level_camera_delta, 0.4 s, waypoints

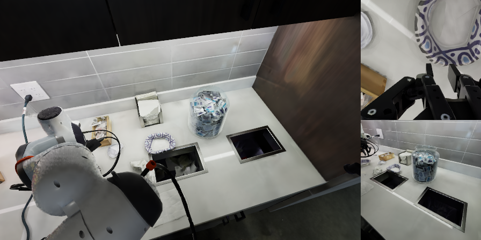R -476 755 342, -15 99 -2, -59 -10 -80, 27. Camera 855, 0 79 61, 100 0 0

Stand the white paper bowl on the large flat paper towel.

R519491473497545506501
